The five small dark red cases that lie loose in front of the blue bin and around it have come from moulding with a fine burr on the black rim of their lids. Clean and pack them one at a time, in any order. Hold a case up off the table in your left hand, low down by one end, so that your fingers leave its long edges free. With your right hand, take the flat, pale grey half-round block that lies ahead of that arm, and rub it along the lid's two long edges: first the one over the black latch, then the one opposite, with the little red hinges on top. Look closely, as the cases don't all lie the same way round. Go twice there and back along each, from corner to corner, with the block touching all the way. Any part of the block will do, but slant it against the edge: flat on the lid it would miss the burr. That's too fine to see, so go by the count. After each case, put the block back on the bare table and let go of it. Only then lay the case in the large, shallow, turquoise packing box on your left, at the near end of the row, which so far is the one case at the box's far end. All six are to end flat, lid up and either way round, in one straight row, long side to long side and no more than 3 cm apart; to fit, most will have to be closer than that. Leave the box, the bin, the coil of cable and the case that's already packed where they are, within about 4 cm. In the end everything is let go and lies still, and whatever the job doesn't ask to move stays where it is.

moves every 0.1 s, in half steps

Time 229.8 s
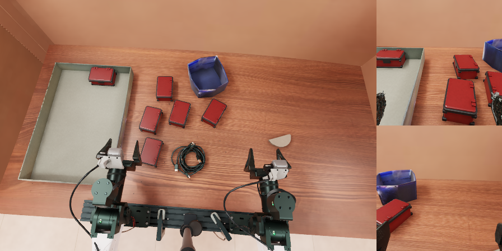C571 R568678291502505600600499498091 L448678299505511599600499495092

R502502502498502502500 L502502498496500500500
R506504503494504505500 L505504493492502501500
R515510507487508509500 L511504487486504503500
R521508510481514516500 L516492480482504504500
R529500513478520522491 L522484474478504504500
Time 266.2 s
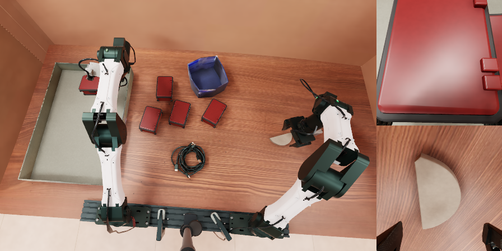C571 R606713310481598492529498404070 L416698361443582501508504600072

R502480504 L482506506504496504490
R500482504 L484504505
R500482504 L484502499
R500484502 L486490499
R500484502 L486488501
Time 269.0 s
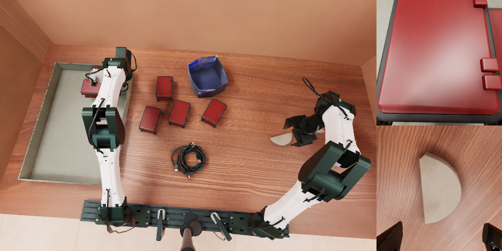C571 R606710310481598494529500404070 L412710364438579506505497600072

L501562492486500503490
L501562490486500501490
L503556492486500501490
L503550494488500501490
L503548494490500501490
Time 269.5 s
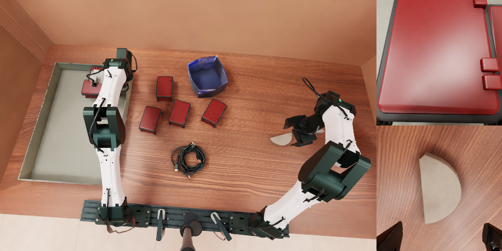C571 R606710310481598494529500404070 L412712364438578504505498600072

L503548494490500501490
L503540492490502499490
L503526494492502499490
L504510498
L504506500
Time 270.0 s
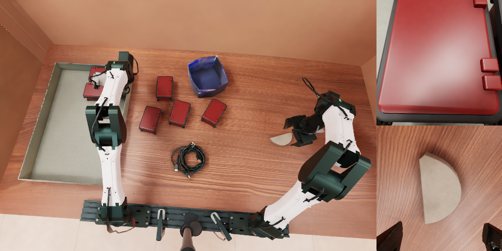C571 R606710310481598494529500404070 L412717363437578501505502600072

L504506500
L504506500
L502506500500500498514
L502506500500500498512
L502506498498500498510
L504504500
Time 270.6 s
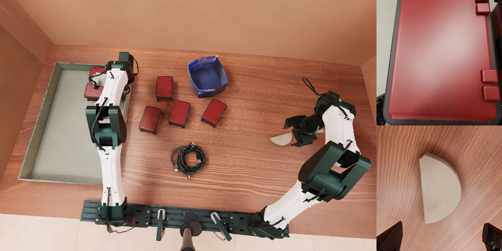C571 R606710310481598494529500404070 L412717363437578500505503600083

L502504502
hold
L503474510506500499500
L503450516512500499500
L503430514510500499500
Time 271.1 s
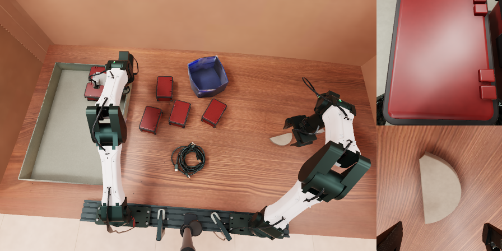C571 R606710310481598494529500404070 L412716363438578501505503600083

L501412510508500499500
L511394507510502501500
L518394500508504501500
L531406487506514501500
L543408484510524501500
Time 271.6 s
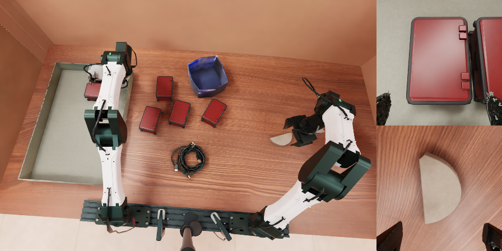C571 R606710310481598494529500404070 L414703363438578504508502600083

L549426464506538501500
L548436452502546502500
L543456438496552502506
L542474434492556505506
L542486430488558505505
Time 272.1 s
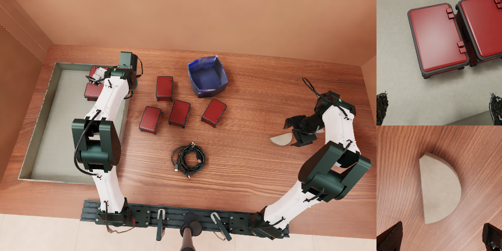C571 R606710310481598494529500404070 L423698356442577525536497593089

L546490430486560505500
L546490432488560505500
L546488432490562503500
L546486434492562503500
L546484436494562503500
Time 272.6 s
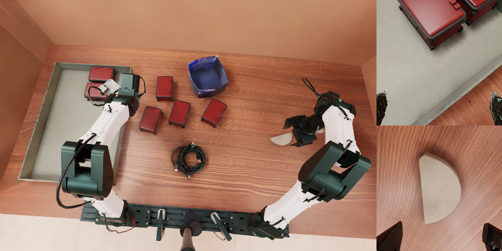C571 R606710310481598494529500404070 L432699345453578541567501575090

L549482439496562502500
L551484439496562502500
L551486439496562502500
L553488439498562502500
L553490439498562502500
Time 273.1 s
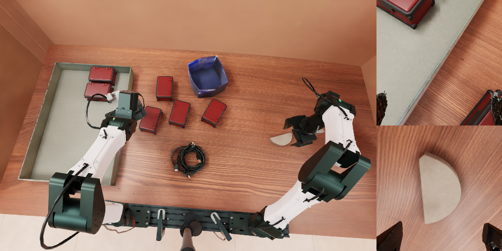C571 R606710310481598494529500404070 L441697334470579554589502546090

L553490439500562502500
L553492441500562502500
L555492441500564500500
L557494441500564500500
L559494439502564500500
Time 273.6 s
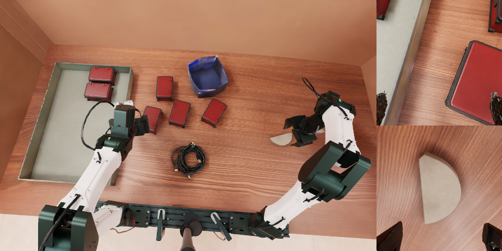C571 R606710310481598494529500404070 L450696324491579561599503512090

L557504443502560500500
L552512449502556500500
L539514462500542500500
L530516475502530498500
L523518486504522498500
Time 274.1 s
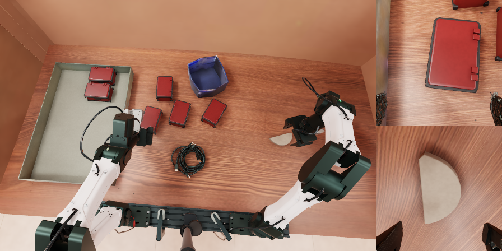C571 R606710310481598494529500404070 L457698318506579561599503487090

L519522486502516498500
L515524485500514498500
L513524485498512498500
L511524485498510498500
L509524489500506498500
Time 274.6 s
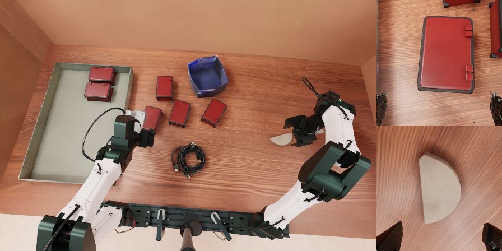C571 R606710310481598494529500404070 L459701318510578562598503481090

L507526489
L507524487
L505518486
L507512485
L505510486
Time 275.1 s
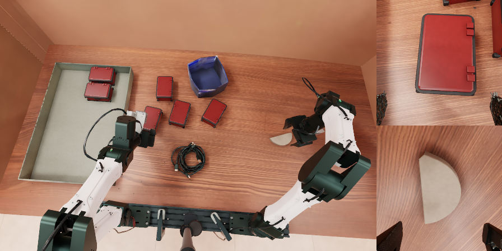C571 R606710310481598494529500404070 L459703319510578562598503481090

L505510486
L505510486
L505504490
L506498495
L504494500
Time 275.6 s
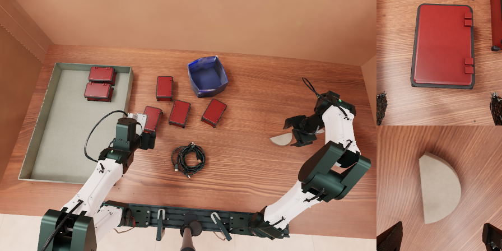C571 R606710310481598494529500404070 L460705317511579560598502480090

L502494500
L500494500
hold
hold
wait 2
R500506500 L500508502
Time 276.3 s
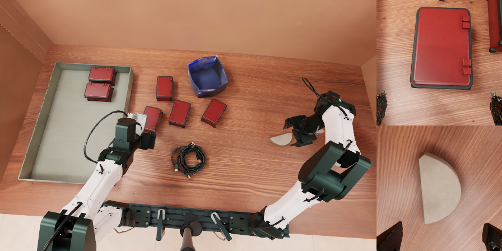C571 R606710310481598494529500404070 L460704317512578561598502479090

R500512500 L501514506
R498526498 L503536512498502502500
R498538500 L505558514494502503500
R496548498 L507578509492502503500
R496554498 L507580509492502503500
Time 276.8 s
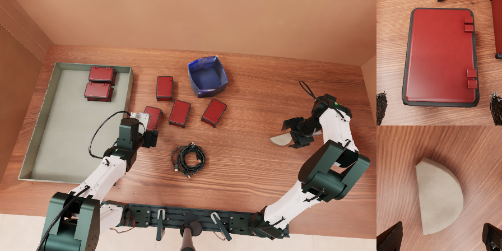C571 R606715310482598496529501404070 L461711321513576564598502478090

R496550498 L503570506492502503500
R496548496494500503500 L500560504492500503500
R495544494494500503500 L500542500494500501500
R495542494492500505500 L500530498494500501500
R495534492492500505500 L500522496494500501500
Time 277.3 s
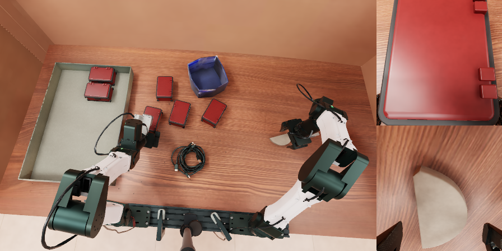C571 R606719310483598497529502404070 L462719323513577562597502478090

R495530494492500505500 L500516498
R496528496494500503500 L498514496
R496528496494500503500 L500512498
R496526496494500503500 L500512498
R495522494494500503500 L498512498
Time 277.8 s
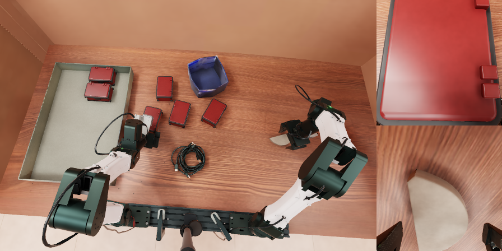C571 R606721310482598495529501404070 L462720322513578562597502477090

R498512498 L498508498
R500506500 L500504500
hold
hold
hold
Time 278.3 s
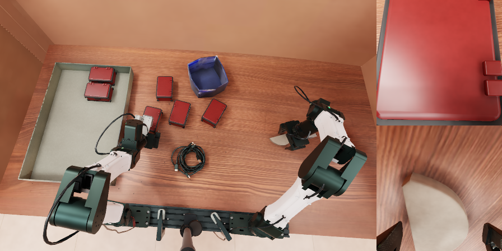C571 R606723309481598494529500404070 L462721322513579561597502477090

hold
R500500500500500500460 L498498502500500500460
R500500500500500500460 L498498502500500500460
R500500500500500500460 L500498502500500500460
R500500500500500500460 L502498502500500500460
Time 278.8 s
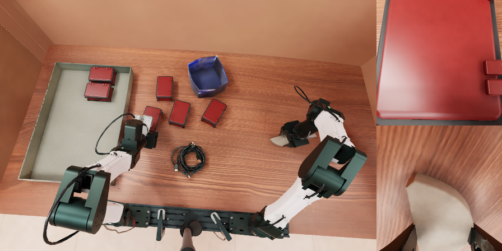C571 R605723310481598495529500404045 L462721322513579561597502477072

R500498500500500500460 L500498502500500500460
R500498500500500500460
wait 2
R500490500 L500488502
R500480500 L500478502
R498456502 L502452500502500502490
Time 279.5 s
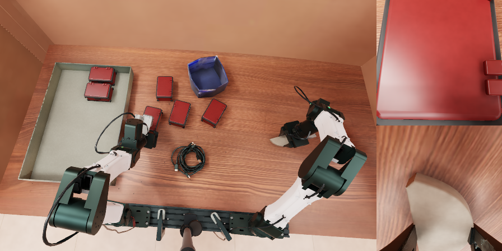C571 R605722308480598493529499404045 L462720321512580558597502477072

R496430504 L502426502506500501490
R481406514511498493490 L510398505515504507490
R466388523519496488490 L519378512525508512490
R444390521523494484490 L525390508530512519490
R431408512521494486490 L522410502528512524490
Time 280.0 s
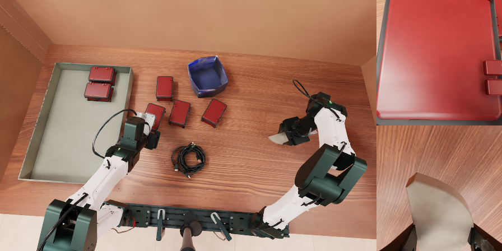C571 R597709309482598495532501405045 L466705318513578561595508470072

R426432499515496489490 L520430496525510528490
R425446495511498489490 L516436495527508528490
R425448495513498487490 L516436499529508528490
R425446497515498487490 L514438497529508528490
R452454498513502489490 L504454500522502522490
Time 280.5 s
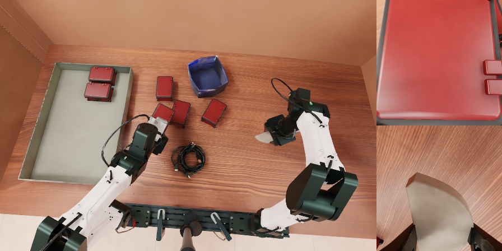C571 R581700307487599500538505408045 L473697314509573568588526461072

R454456498513502489490 L504458498522502522490
R447456495513500487490 L508462495522504524490
R429450492515498487490 L515460489524508526490
R451456496515500491490 L503468494520504520490
R453456496513502491490 L501472492520502520490
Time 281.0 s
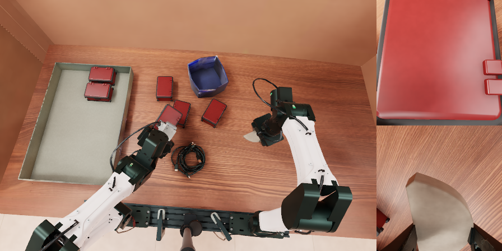C571 R569694307492600505542508409045 L478693312506567574581541457072

R447458495513502489490 L503478490520504522490
R429450492515498487490 L513480483522508526490
R453456492513502491490 L501484488518502520490
R457454494513502491490 L499488488518502522490
R451450494515502489490 L501488486520502522490
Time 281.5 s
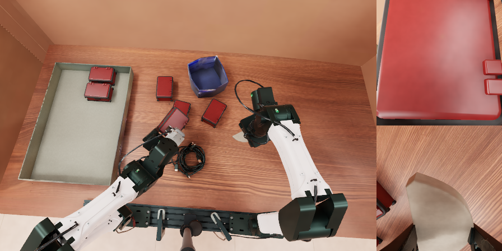C571 R556690305497600508546509411045 L483690309505560580571554455072

R431440496519498488490 L508490481522506526490
R452442504519502492490 L497492488518502520490
R455436510521504492490 L497496488518502522490
R448434507521502490490 L501500486518502524490
R430430506523500490490 L508506481521506528490
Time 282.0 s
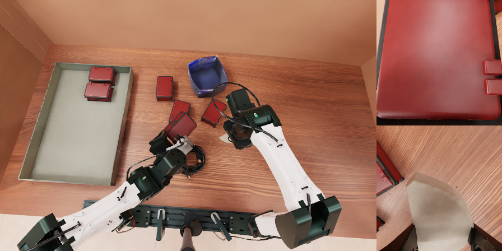C571 R543684303502599513551510414045 L489689305506552585560566455072

R455444508519502492490 L497506488516502523490
R457448508517504492490 L495512488516502525490
R448452507517502490490 L501516486518502526490
R428448506519498490490 L508524479519506530490
R451458508516500495490 L497518486514502525490
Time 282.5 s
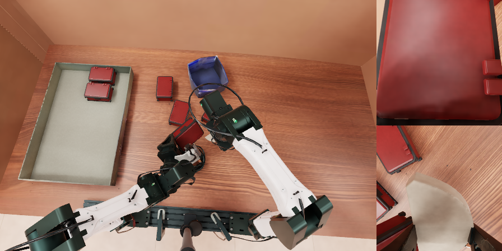C571 R529677303506598520555514418045 L494692302507545589546578457072

R452464506514500495490 L493514489516500523490
R442466505511496493490 L497514488518500520490
R428468502511492493490 L499522484516502525490
R452472506512496497490 L489516489512500519490
R464482503510496497490 L484508495509496515490
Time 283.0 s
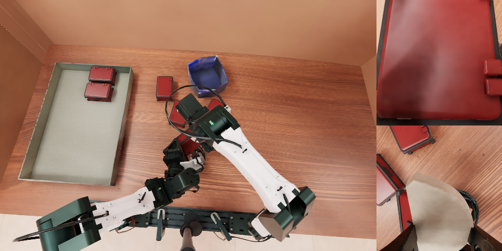C571 R518675302508597522560513421045 L498695299508540591535585460072

R466486503508494497490 L484504497509496511490
R460490502508492495490 L488506495509496509490
R464490501506492495490 L488506495509496507490
R476486504506496497490 L486504495507496505490
R482486506506496499490 L482502498507494505490
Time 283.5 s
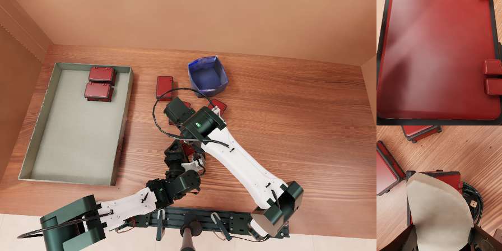C571 R511677301509597522565511424045 L498696299508538592531587462072

R486488503506498499490 L482502498504494504490
R484492501506496497490 L482502500504494502490
R482494502506496497490 L484502499504494502490
R486492503506498497490 L488500499504494502490
R488490505506498497490 L492498501
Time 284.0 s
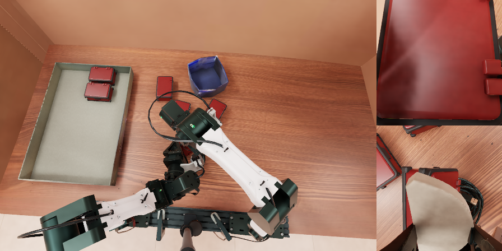C571 R509679299510597520567509426045 L497696299505536593531588464072

R491490507506498497490 L494498501
R491486507506498499490
R493484507508500499490
R495482507508500501490
R495482507508500501490
R497482506508500501490
R496482504506500499490
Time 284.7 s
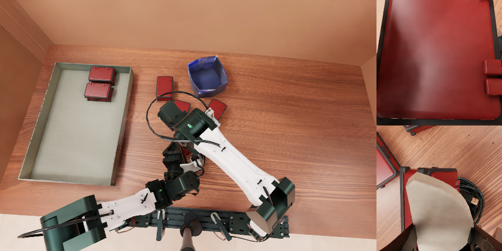C571 R508680300511597521567508426045 L496696299504536593530588465072

R497482506506500499490
R499486506
R500496502
hold
hold
